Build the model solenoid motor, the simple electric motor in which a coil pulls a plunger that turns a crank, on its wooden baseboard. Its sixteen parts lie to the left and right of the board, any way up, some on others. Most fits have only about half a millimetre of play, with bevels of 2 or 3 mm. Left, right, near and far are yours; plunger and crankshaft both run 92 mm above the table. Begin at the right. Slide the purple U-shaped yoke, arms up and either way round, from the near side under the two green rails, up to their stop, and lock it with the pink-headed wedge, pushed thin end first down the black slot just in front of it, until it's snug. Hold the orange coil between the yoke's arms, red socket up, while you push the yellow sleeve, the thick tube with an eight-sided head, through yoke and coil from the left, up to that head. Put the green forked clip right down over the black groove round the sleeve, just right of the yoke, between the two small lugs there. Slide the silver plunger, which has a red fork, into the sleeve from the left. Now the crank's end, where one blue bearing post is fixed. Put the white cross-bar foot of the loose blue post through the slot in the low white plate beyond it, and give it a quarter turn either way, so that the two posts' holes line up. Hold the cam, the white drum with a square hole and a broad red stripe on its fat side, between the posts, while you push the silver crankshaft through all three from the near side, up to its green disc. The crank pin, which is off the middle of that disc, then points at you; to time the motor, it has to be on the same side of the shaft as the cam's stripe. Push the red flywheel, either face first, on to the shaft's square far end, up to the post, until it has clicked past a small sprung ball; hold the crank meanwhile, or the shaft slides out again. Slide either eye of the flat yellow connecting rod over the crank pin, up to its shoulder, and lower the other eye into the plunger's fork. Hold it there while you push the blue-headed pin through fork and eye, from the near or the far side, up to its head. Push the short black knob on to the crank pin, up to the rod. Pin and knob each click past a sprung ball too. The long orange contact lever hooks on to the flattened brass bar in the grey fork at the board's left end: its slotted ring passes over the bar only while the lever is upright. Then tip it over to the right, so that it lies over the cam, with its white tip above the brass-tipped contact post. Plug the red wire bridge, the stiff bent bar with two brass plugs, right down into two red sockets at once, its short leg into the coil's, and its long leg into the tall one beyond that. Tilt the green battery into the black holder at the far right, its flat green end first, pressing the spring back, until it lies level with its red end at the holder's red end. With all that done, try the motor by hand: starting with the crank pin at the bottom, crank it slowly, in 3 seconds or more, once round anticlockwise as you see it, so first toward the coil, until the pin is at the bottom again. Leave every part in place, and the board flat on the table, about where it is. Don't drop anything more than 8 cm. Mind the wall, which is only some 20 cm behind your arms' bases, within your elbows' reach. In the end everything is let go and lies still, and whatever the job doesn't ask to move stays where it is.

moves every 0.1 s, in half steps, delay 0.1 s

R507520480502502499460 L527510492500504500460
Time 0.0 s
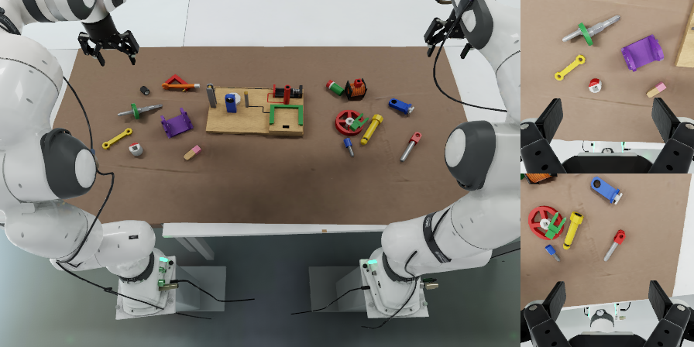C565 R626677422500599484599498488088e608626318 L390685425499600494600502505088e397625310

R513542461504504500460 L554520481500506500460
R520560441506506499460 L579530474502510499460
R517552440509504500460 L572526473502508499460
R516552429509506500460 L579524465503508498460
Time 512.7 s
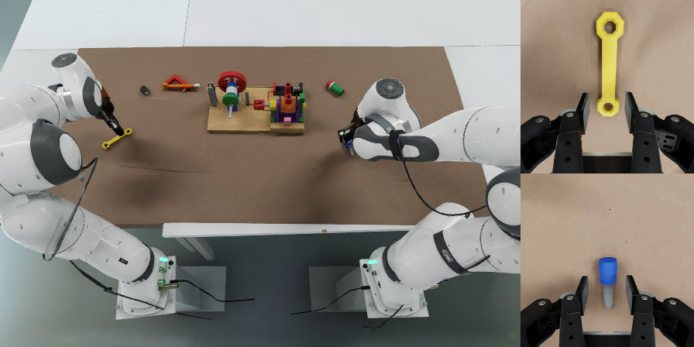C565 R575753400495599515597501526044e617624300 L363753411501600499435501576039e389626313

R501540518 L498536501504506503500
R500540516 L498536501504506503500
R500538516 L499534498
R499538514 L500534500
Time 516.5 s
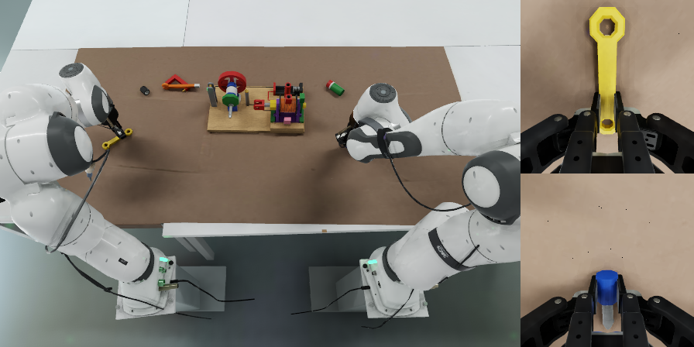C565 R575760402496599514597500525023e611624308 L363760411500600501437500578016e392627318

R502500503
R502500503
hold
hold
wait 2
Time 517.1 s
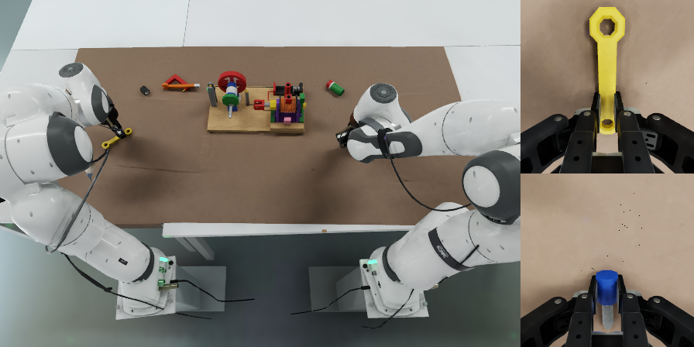C565 R575760402497599514597500525023e611624308 L363760411500600501437499578016e392627318

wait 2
R497474502
R495446503
R485418511498504501490
R478398514496504500490
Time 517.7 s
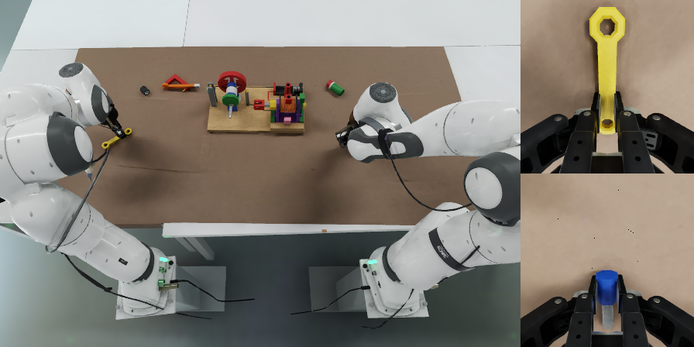C565 R574758403497599515597499525023e612624306 L363760411500600501437500578016e392627318

R471390518496506500490
R477416515496504500490
R470424517496506500490
R464430518494506501490
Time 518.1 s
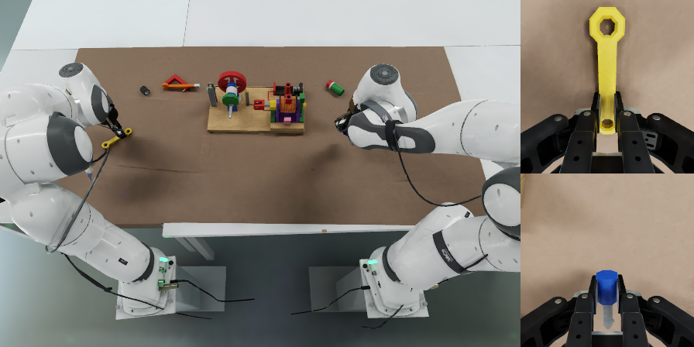C565 R571744406497599515597499523022e616624301 L363760411500600500437500578016e392627318

R455424523493506499490
R457436517492504502490
R444436519490506503490
R437438522489506504490
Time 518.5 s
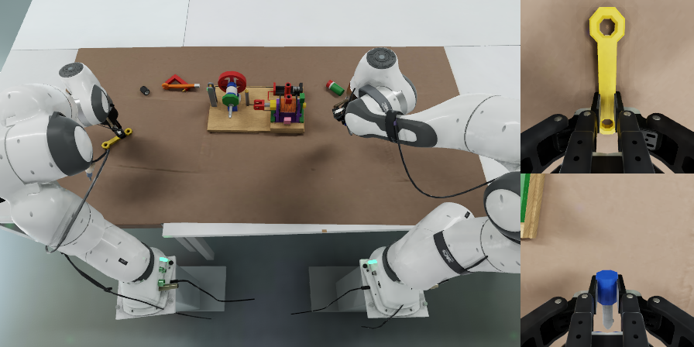C565 R568734409499599516598498521022e616624300 L363760411500600500437500578016e392627318

R427436529489506504490
R434452525490506503490
R418450541489506501490 L504476495497504502490
R398446555487508501490 L507452492496508505490
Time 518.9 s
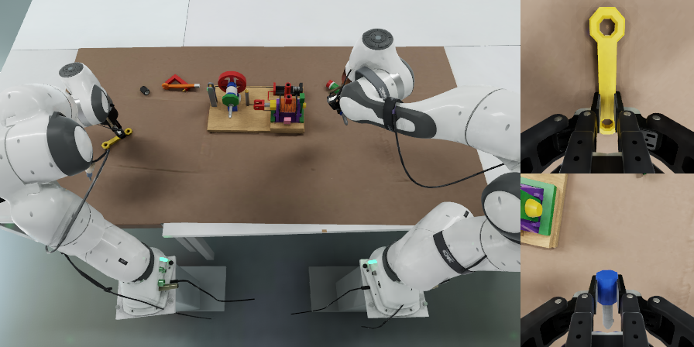C565 R562723413498599515598499519022e614623301 L363760411500600500437500578016e392627318

R388448562487508501490 L512446484493516508490
R386456566487508501490 L521446479491522509490
R387470565488506500490 L530456472492524511490
R411486550488504500490 L530470476494518510490
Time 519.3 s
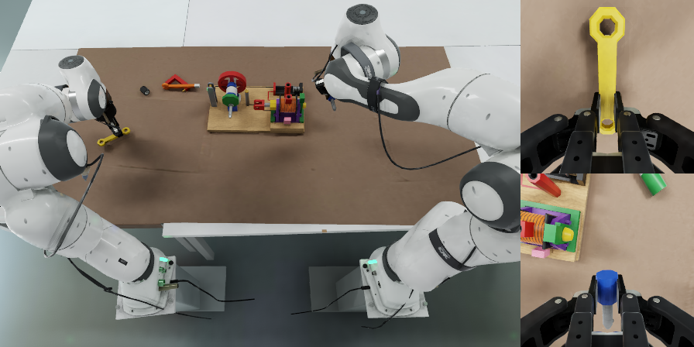C565 R551714421498599513599500515022e606624307 L363755409497600495445502583016e390626315

R412492547488504500490 L530476476494520510490
R406492545487506501490 L533478473493522513490
R397488548488506502490 L534478470492526514490
R408492540489504501490 L531480474495520512490
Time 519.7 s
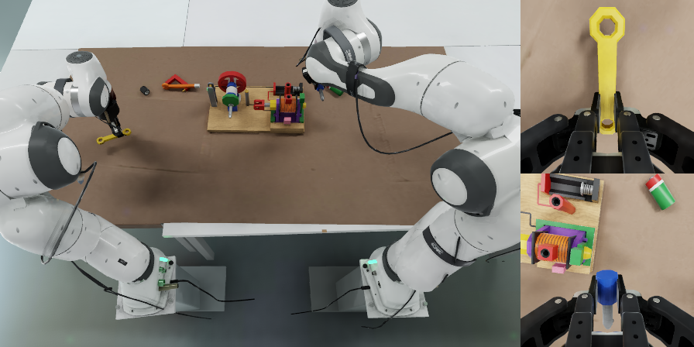C565 R542711428500599511599499512022e597626315 L366751407491599491455504589016e389625311

R403500543489504501490 L533480473495520512490
R396506544489504501490 L534480470493522513490
R388508549488504502490 L539478467493526516490
R402510541489502501490 L535482472495520512490
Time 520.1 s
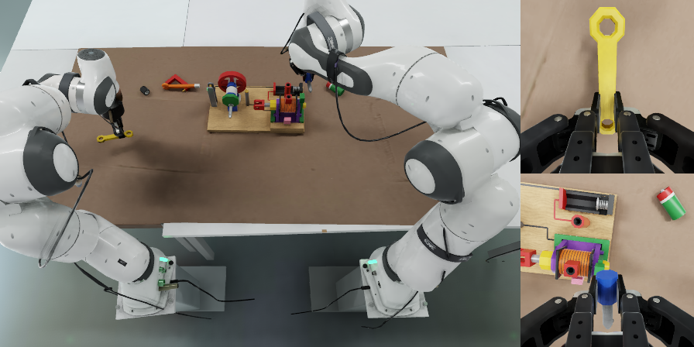C565 R532709434500600510600499509022e588629322 L369749404484598487465507594016e389625309

R400520542489504501490 L536482473495522512490
R395528542490504503490 L535482472496522514490
R390532545489504504490 L537480468495528516490
R406530536490502503490 L535484472498522513490
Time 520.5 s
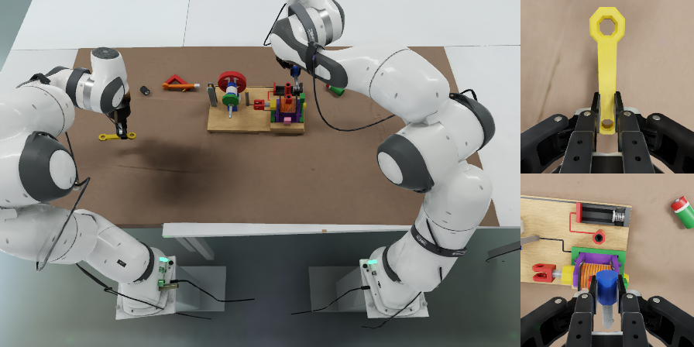C565 R524709440501600508600498507022e580634329 L372747402478596484474510596016e389625307

R405540535490502503490 L537484472498524513490
R402550534490502503490 L535482472496524514490
R393558534489504504490 L538480470495528516490
R406550525490502503490 L532484475498524513490
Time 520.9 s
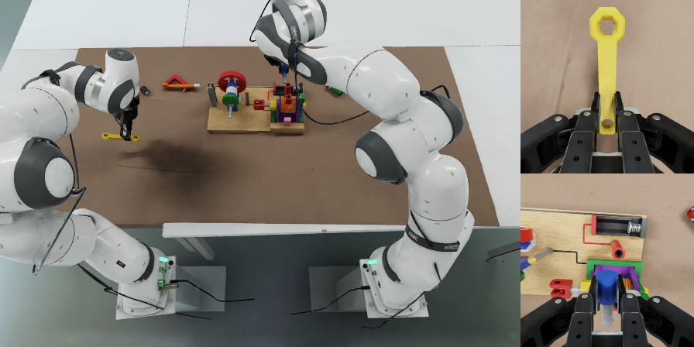C565 R515713446502600507600498504022e572642337 L376745399471594483485513598016e389624305

R409562521490502503490 L537482477499528514490
R409572517490502503490 L536482475498530517490
R408576512490502506490 L540480473496532518490
R411586508490502506490 L552476471496540521490
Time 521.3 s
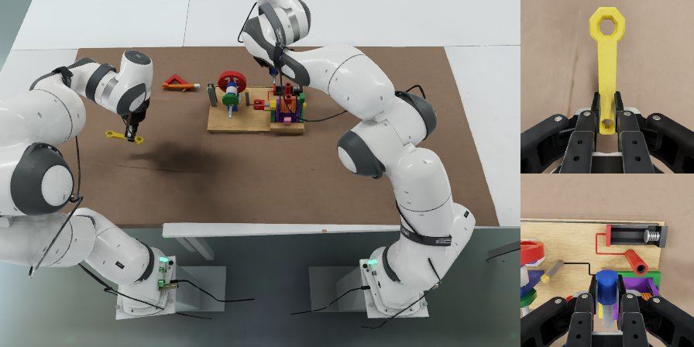C565 R505721451503600505600497499022e565654345 L382742396462591483497517598016e389624304

R415592504490500506490 L560474471493546524490
R424588492490500506490 L566472470492550527490
R433582482491498505490 L569472471492552527490
R441566469491498505490 L569474475495552528490
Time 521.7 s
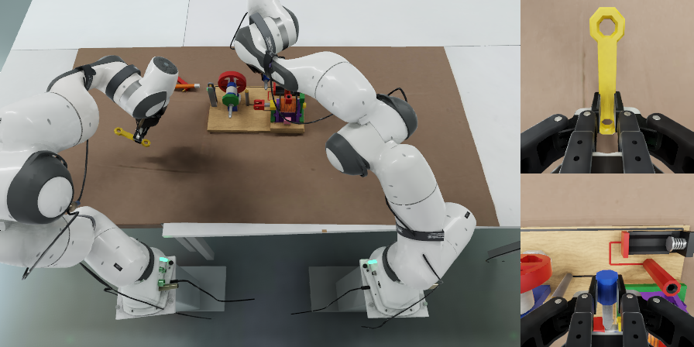C565 R499733454503600503600497497022e561664350 L391739393449585487514524596016e391624303

R448552460494496506490 L568476478495552528490
R454534462495496507490 L567476481496552530490
R459524463495496507490 L567476485496554530490
R464516465494496506490 L569478489497554531490
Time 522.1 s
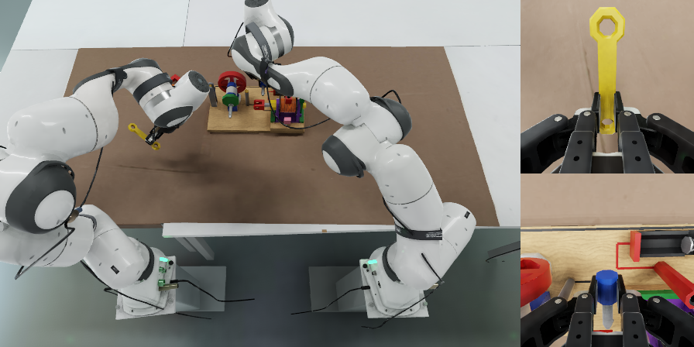C565 R497739453503600503600497496022e559666351 L402735390436577496533532589016e393624302

R467510466492496507490 L571482492497554531490
R467508466492496507490 L572486499500554532490
R467508466492496507490 L574490502501554534490
R473508472496496505490 L575494507501554534490
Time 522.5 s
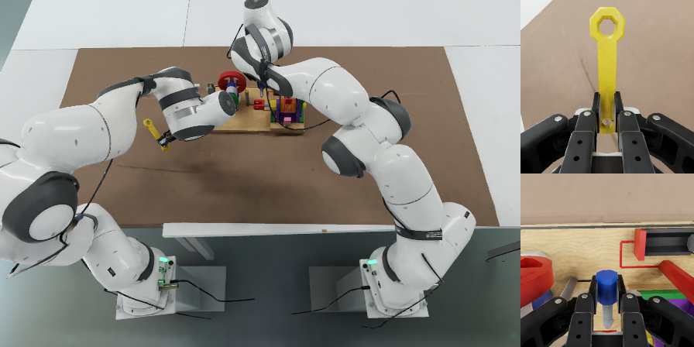C565 R495740452502600502600498496022e559666351 L413731388427568511549539578016e396624301

R484506479 L578496509502554536490
R494502490 L580496513502554536490
L581496514503554535490
R505498504 L583496518505554534490
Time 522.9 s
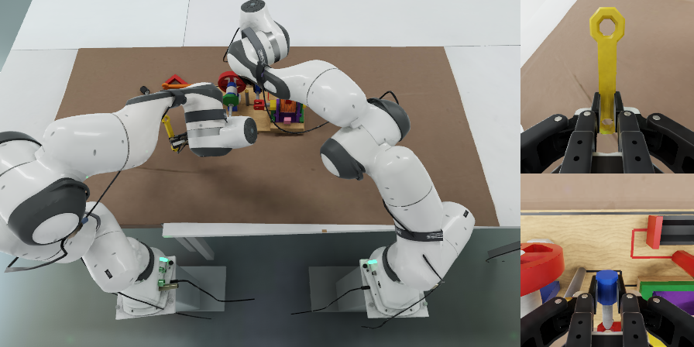C565 R492741448501600500600499497022e558665349 L424729388423557529560548564016e401624302

R504500507 L585498521505554534490
R500500504 L586498523507554533490
R497502504 L586500523507554533490
L585502526509554532490
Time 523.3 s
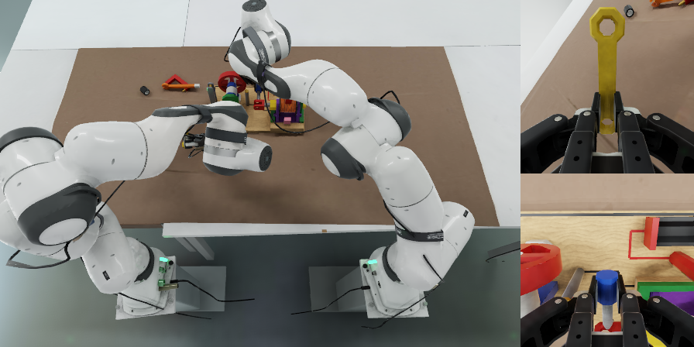C565 R493741449500600500600500497022e558665349 L435727390425545549566557549016e406625304

L585504526509554529490
L584508527509554529490
L583510525511556528490
L581516526511556528490
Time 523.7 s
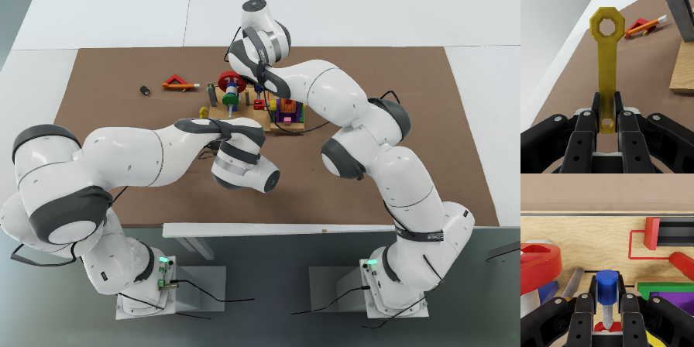C565 R493741449500600500600500498022e558665349 L445726394432534565568564537016e411625305

L580520524510558526490
L579526527509558525490
L577528528511558524490
L573530528510558522490
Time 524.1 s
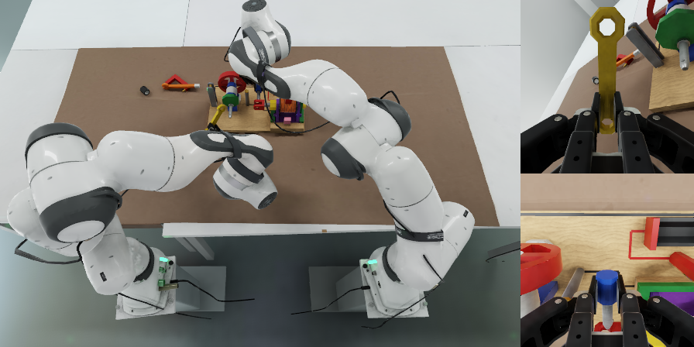C565 R493741449500600500600500498022e558665349 L456725400449519584566572523016e415626306

L571534529510558522490
L563538531510558517490
L556542535511558515490
L549552539510556513490
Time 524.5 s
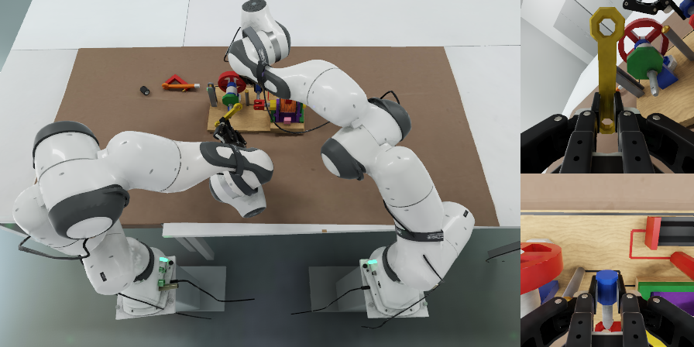C565 R492741448500600500600500498022e558665349 L465725406472507596561578512016e418627308

L544558537507552512490
L532556525502540508490
L525562516498530505490
L521560509497522502490
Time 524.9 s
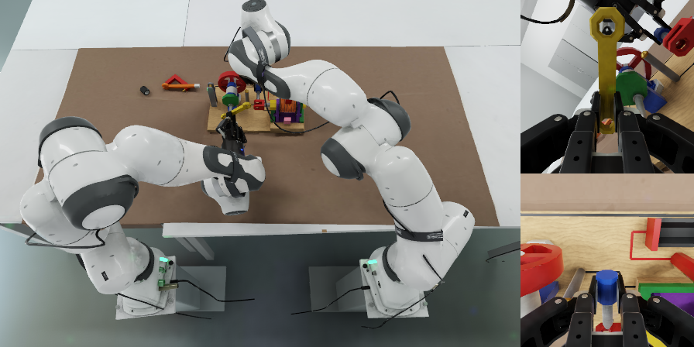C565 R492741449500600500600500498022e558665349 L470728413492499600556582505016e420629312

L521560504496518500490
L518558504495516498490e521516534
L515554503495512498490e520516532
L515550503495510496490
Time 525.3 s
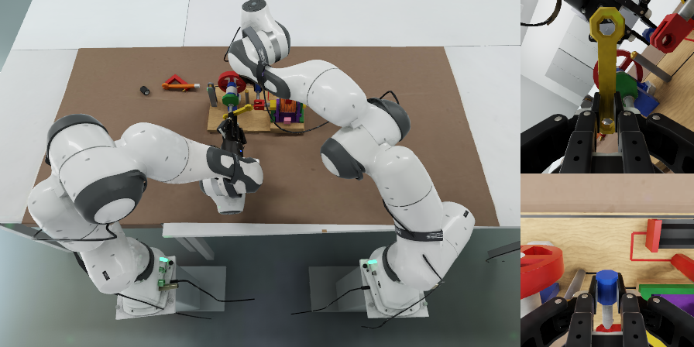C565 R492741449500600500600500498022e558665349 L471732415497498600555584503016e422630314

L518548504495510496490
L522548502495510496490
L522546499495510496490
L521542497495510496490
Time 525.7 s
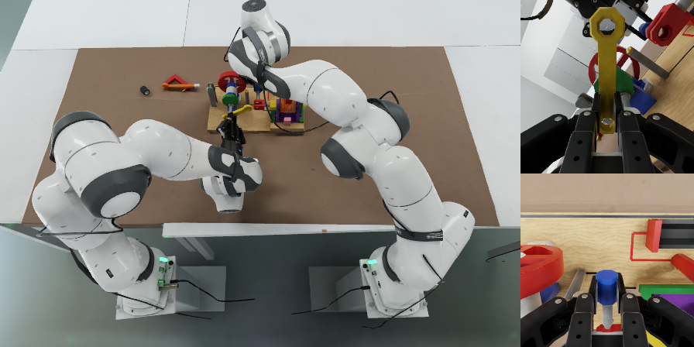C565 R492741449500600500600500498022e558665349 L470735417498499600555584502016e423631317

L520536496495510496490
L519532494495508496490
L518530492495508496490
L518530492495508496490
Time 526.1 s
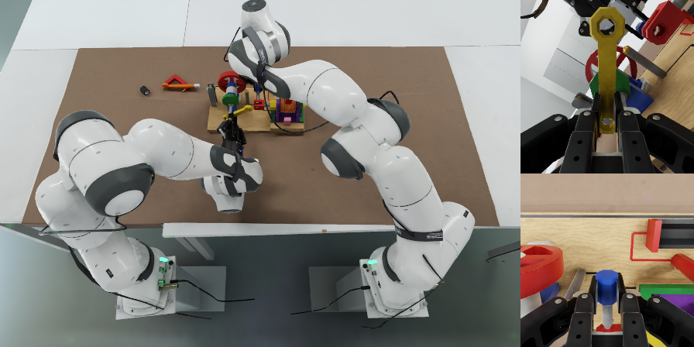C565 R492741449500600500600500498022e558665349 L471736417498499600555583502016e424632318

L517528493496508497490
L511524496497506499490
L506514499
L503504501
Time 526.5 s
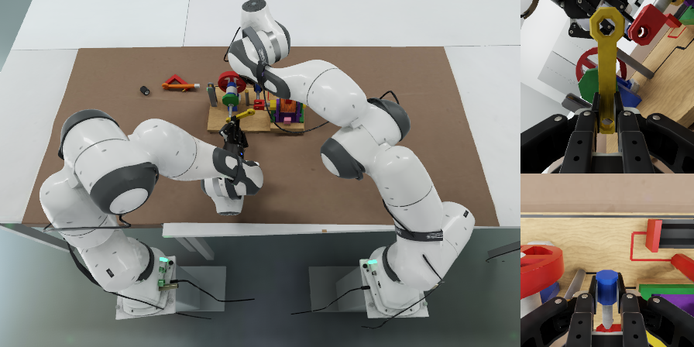C565 R492741449500600500600500498022e558665349 L473740416502500600556583499016e426633319

hold
L500494500
L499494498
L497496499
